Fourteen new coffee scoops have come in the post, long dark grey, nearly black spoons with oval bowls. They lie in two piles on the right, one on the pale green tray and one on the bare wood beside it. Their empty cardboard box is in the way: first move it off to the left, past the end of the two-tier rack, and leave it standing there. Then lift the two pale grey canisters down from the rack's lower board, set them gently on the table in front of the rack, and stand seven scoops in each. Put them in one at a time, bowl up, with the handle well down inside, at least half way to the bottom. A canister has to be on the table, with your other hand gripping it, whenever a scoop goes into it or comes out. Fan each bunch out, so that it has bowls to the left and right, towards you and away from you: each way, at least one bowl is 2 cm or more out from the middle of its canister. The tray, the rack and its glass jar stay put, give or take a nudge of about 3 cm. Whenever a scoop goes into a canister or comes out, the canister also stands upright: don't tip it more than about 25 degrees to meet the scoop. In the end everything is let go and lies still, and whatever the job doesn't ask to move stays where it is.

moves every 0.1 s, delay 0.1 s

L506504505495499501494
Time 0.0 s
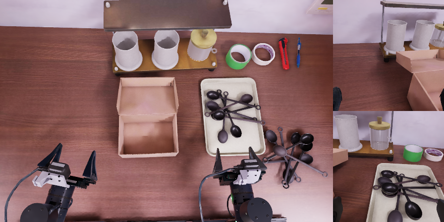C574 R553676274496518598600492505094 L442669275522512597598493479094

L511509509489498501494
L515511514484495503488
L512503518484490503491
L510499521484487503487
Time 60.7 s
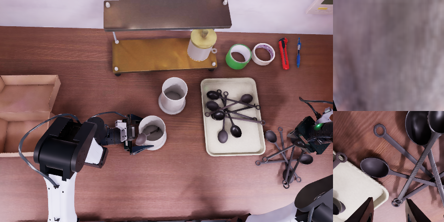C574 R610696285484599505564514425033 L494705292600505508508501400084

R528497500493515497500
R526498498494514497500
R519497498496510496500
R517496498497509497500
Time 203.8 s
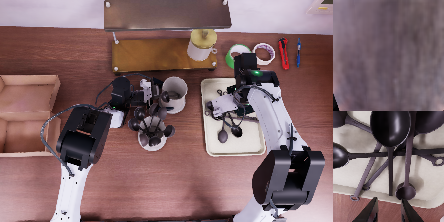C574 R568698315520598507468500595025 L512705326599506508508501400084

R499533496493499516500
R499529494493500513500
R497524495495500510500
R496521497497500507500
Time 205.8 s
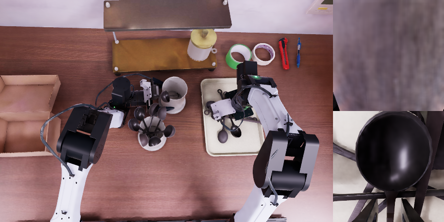C574 R567714314506600501467501594024 L512705326599506508508501400084

hold
hold
hold
hold
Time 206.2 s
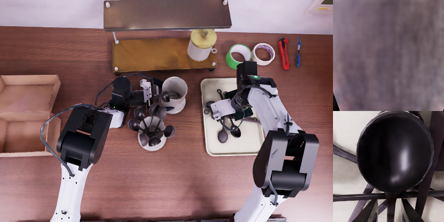C574 R567714314505600501467501595024 L512705326599506508508501400084

hold
R501499501
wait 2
R500499500500500499475
R500499500500500499475
R501499501501500499489
R500499501500500499489
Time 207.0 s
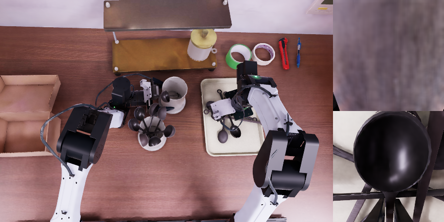C574 R567714314505600501468501595011 L512705326599506508508501400084

R500499499500500499489
R500496500499500503490
R500492500498499506490
R497490500498499508490
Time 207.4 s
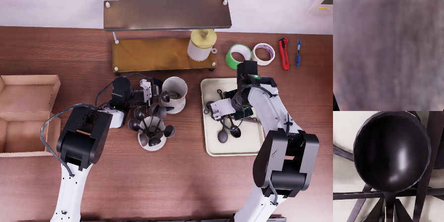C574 R567714314504600500468501595011 L512705326599506508508501400084

R495490500499499508490
R492493499499498506490
R490494499499498504490
R491495499
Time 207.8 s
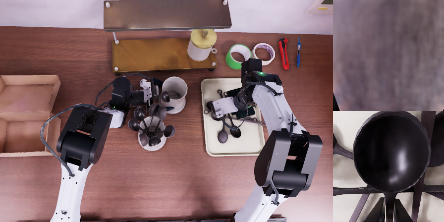C574 R566712313497600498469501595011 L512705326599506508508501400084

R491495499
R490495498
R491495498
R491495498
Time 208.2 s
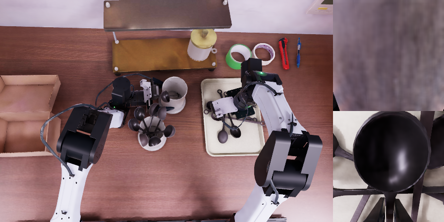C574 R565711313497600497469501595011 L512705326599506508508501400084

R493495498
R494495498
R494495498
R494495498
R494495499
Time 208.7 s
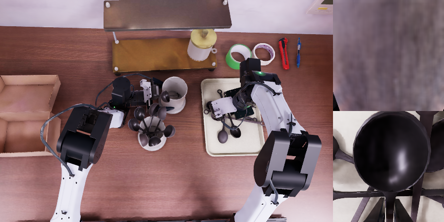C574 R565711313497600497468502595011 L512705326599506508508501400084

R496495499
R497495499
R498496499
R499497499
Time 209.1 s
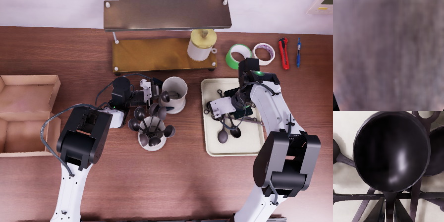C574 R563710313496600498468501595011 L512705326599506508508501400084

hold
hold
R501502498
R501502499
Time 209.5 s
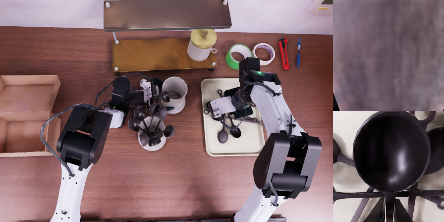C574 R563710313496600498468500595011 L512705326599506508508501400084

R501501499
hold
R501495500
R501488500
R501479502
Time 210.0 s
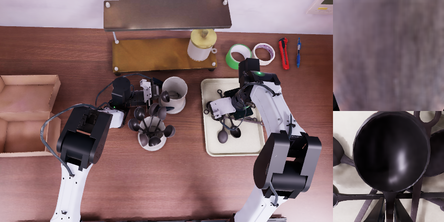C574 R563710312496600496468503595011 L512705326599506508508501400084

R501471508504500500490
R501466512505500500490
R501465512505500500490
R501476511505500500490
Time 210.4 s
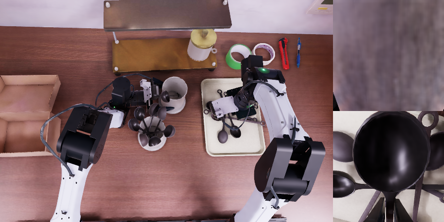C574 R563702310495600494468504595011 L512705326599506508508501400084

R501486510504500500490
R501493508503500500490
R501494508
R501495508
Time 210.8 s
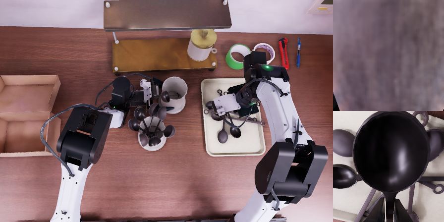C574 R563699311495600496468503595011 L512705326599506508508501400084

R501495508
R501497506
R500499503
hold
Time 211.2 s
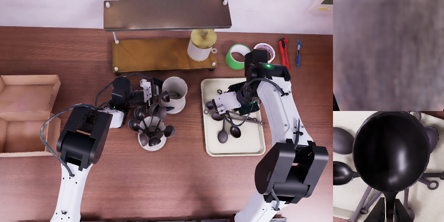C574 R563698313496600498468501595011 L512705326599506508508501400084

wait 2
R493491503502503504490
R486482505503506507490
R476469507505511513490
R468459508507514517490
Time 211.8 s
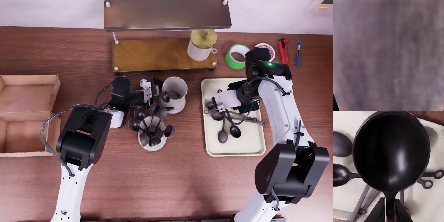C574 R561694314490600500472497596011 L512705326599506508508501400084

R461452510508516521490
R458449510507516523490
R457452509505516524490
R456455508503515525490
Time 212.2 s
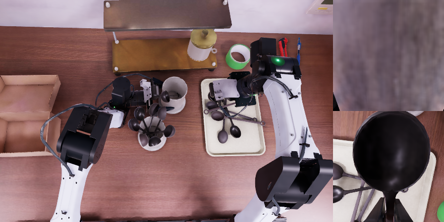C574 R550680319472595513488484598011 L512705326599506508508501400084

R456458507501514527490
R455458507499514528490
R455460507497512528490
R454462506496511529490
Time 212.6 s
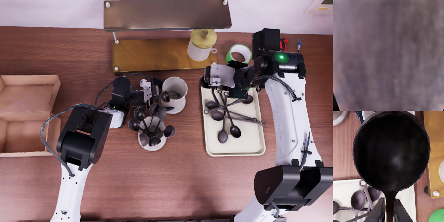C574 R540670322454587520504480598011 L512705326599506508508501400084

R454467506495509530490
R454471507493507530490
R454473506491505530490
R453475506490504530490
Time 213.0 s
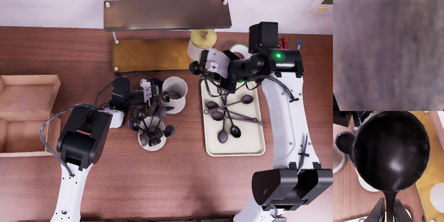C574 R527660326434571524517483597011 L512705326599506508508501400084

R453482507487501530490
R454489505483499529490
R458503505481498525490
R463513506480497522490
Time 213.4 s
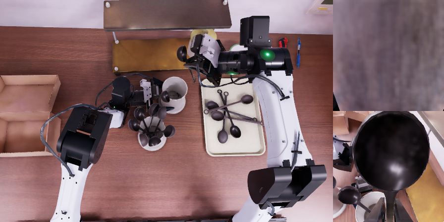C574 R514651330417551523522491597011 L512705326599506508508501400084

R475530502480498513490
R485546500480498506490
R492556500483499500490
R494560500485499498490
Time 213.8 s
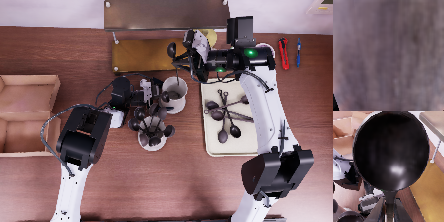C574 R507656332411543516520507598011 L512705326599506508508501400084

R495548499489499498490
R496544499490499497490
R496542499492499496490
R496543499492499496490
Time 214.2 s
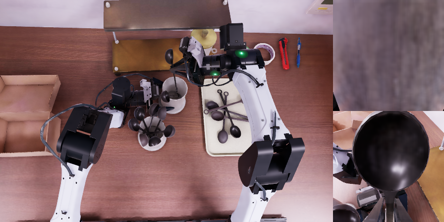C574 R506667333412545511520515597011 L512705326599506508508501400084

R497541498492499496490
R497538498493499497490
R498535498493498497490
R497533497494498497490
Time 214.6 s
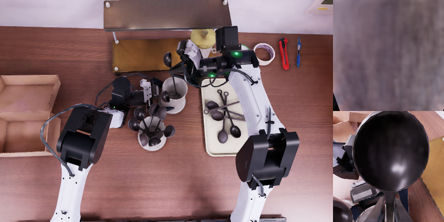C574 R506673333413548509520519596011 L512705326599506508508501400084

R497531498495498497490
R497526499496499498490
R497525499496499498490
R497526499496499498490
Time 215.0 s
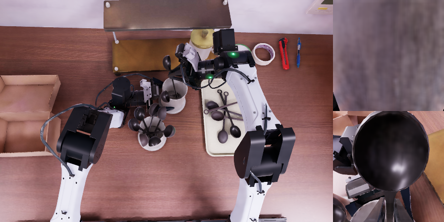C574 R506677333413549507520521596011 L512705326599506508508501400084

R497525498496499498490
R497522498496499498490
R497519498497499499490
R498519498497499499490
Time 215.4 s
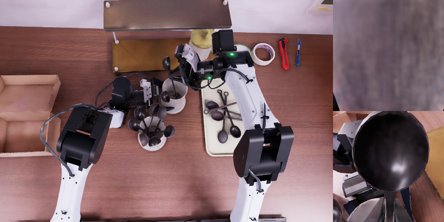C574 R506679333414550507520521596011 L512705326599506508508501400084

R498518498497499499490
R498519498496499499490
R498517498497499499490
R498511498
R499504498
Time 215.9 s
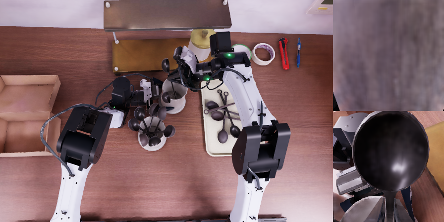C574 R505683333414551505520524595011 L512705326599506508508501400084

hold
hold
hold
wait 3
R500499500500500500532
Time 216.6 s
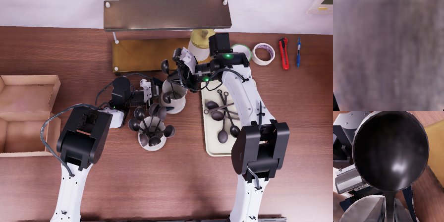C574 R505684332414551505519524595011 L512705326599506508508501400084

R500499500500500500532
R500499500500500500521
hold
hold
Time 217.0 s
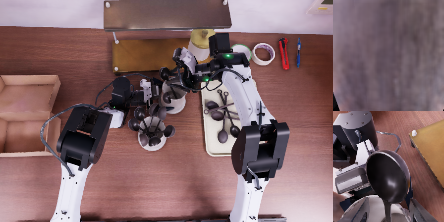C574 R505684332414551505519524595041 L512705326599506508508501400084

hold
R510493500
R520488499
R529480502
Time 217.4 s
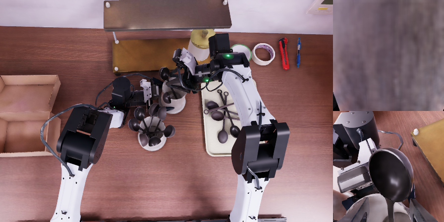C574 R506683330414552502518527595041 L512705326599506508508501400084

R536476506504501501500
R540476509503503500500
R540479508501504499500
R532491506495507497500
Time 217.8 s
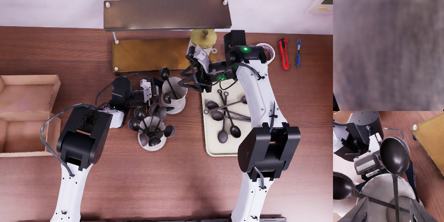C574 R516677330415552502521529593041 L512705326599506508508501400084

R526501506490511495500
R523507504485514493500
R523509502481516492500
R525509501479518491500
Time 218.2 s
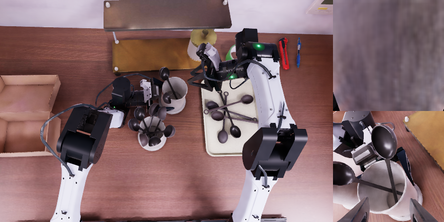C574 R523677330418557505532538587041 L512705326599506508508501400084

R526508501479519491500
R526508501479520491500
R526507501479521491500
R526507500479521491500
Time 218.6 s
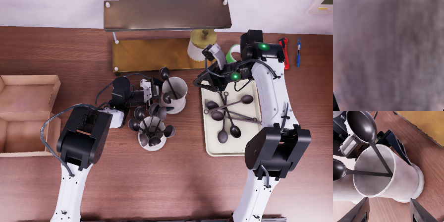C574 R529680329423564505546550573041 L512705326599506508508501400084

R526507499480521491500
R526506500481522490492
R526506499481522490492
R526505498481523490494
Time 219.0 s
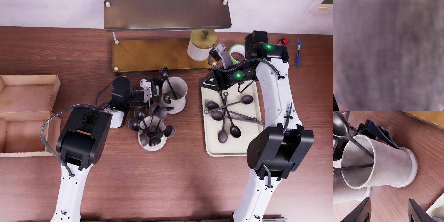C574 R534683329430571506563558552036 L512705326599506508508501400084

R527505498481523491500
R527505498482524491500
R527505499483524491500
R527505499483524490500
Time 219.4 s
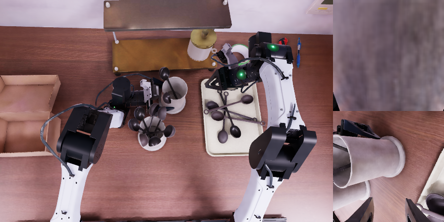C574 R540686328437577505575560527033 L512705326599506508508501400084

R527505497483524490500
R527505498484525490500
R528505499485525490500
R528506498485526490500
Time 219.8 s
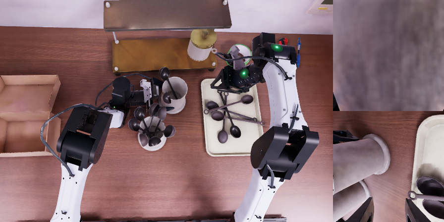C574 R546688327444583505583556501033 L512705326599506508508501400084

R528506498485526490500
R528506497485526489500
R528507497485526489500
R528507497486527489500
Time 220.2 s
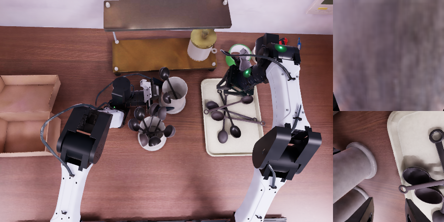C574 R551691327452588504584547474033 L512705326599506508508501400084

R529508498486527489500
R530509498487528489500
R530510498487528489500
R530510498487528488500
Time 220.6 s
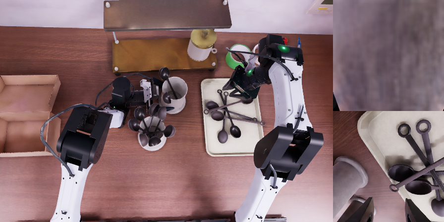C574 R557693325461592502579535449033 L512705326599506508508501400084

R529511498487528488500
R530511499488528488500
R530508500490527488500
R525504501493521490500
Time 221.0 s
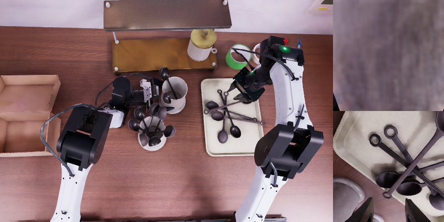C574 R562696324469595499566521428033 L512705326599506508508501400084

R523503501495519490500
R522503501495518491500
R522504500495517491500
R521504501496515492500
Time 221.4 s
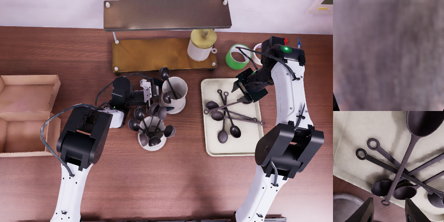C574 R567698324475597497553511416033 L512705326599506508508501400084

R521504501496514492500
R520503501496514492500
R521503501496515492500
R519502501497512493500
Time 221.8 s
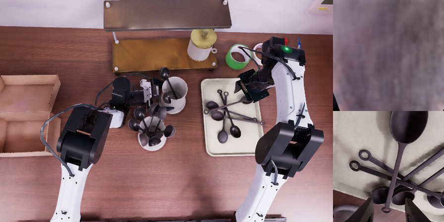C574 R569699324479598495545506411033 L512705326599506508508501400084

R517501501498509494500
R514500501499506495500
R513499501500505496500
R512499501500504497500
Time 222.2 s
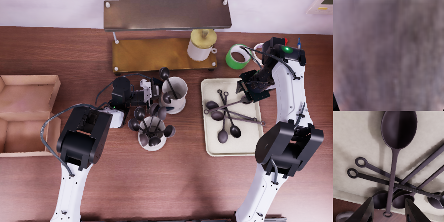C574 R570700323481598495540503408033 L512705326599506508508501400084

R512499501500504497500
R510499501500503497500
R506499501
R503500500
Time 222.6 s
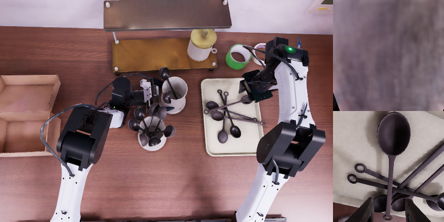C574 R573699324483599495537502407033 L512705326599506508508501400084

hold
hold
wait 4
R500513500500501500500
R500523499500502499500
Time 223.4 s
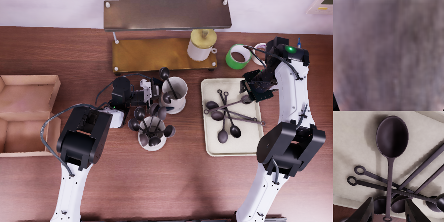C574 R574700324484599495537502407033 L512705326599506508508501400084

R500530496499503499500
R500523493498504500500
R500517495
R500514497
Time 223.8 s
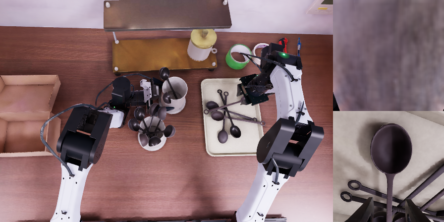C574 R574709324484599495534501406033 L512705326599506508508501400084

R499513497
R499512497
R499512496
R499513496
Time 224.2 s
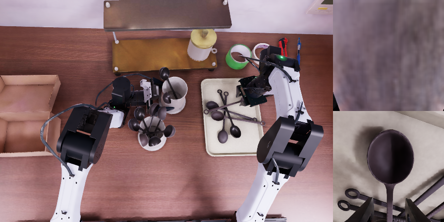C574 R574711324485599496533502406033 L512705326599506508508501400084

R498513496
R498512497
R498511498
R498509497
